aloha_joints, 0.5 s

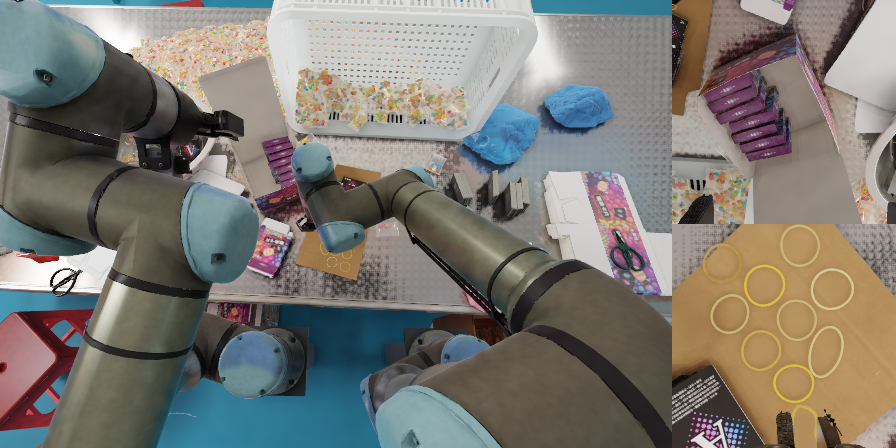R joints 114 -86 126 -130 -90 -9, 337 91 80, 0 0 -100, -55 83 0, 15. L joints 74 -126 112 -103 -83 -15, 372 269 417, 46 1 -89, -2 100 0, 88. Camera 34 38 852, 37 2 -93, 1 -100 -2
[1.283, -2.202, 1.951, -1.793, -1.445, -0.260, 1.00, 1.990, -1.507, 2.195, -2.267, -1.579, -0.151, 0.17]

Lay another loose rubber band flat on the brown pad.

[1.283, -2.202, 1.951, -1.793, -1.445, -0.260, 1.00, 2.039, -1.348, 2.217, -2.449, -1.581, -0.090, 0.38]
